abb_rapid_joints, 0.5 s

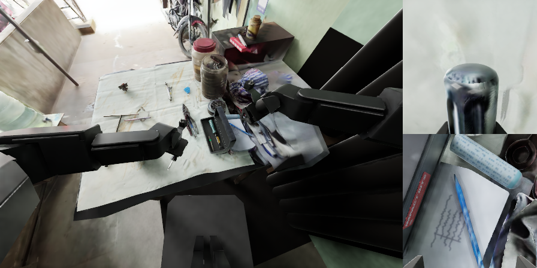R joints -59 47 85 -105 -70 -24 52, 558 -173 152, 35 24 -91, 57 -82 0, 56. L joints 47 -36 -90 111 65 54 -66, 431 128 66, 6 -6 -100, -41 -91 4, 24. Torso joints 11. Base. Camera 220 25 580, 50 0 -87, -1 -100 -1
T_ROB_R: MoveAbsJ [-58.8,46.9,85.2,-104.7,-70.0,-24.2,52.0], vmax, fine, tool0;
T_ROB_R: g_MoveTo 56.4;
T_ROB_L: MoveAbsJ [46.9,-35.9,-90.3,111.4,65.1,53.6,-65.6], vmax, fine, tool0;
T_ROB_L: g_MoveTo 24.3;
Set_torso [11.2];
Set_base [0.0,0.0,0.0];

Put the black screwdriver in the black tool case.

T_ROB_R: g_MoveTo 57.8;
T_ROB_L: MoveAbsJ [46.8,-24.7,-83.6,100.3,66.6,62.7,-66.7], vmax, fine, tool0;
T_ROB_L: g_MoveTo 0.0;
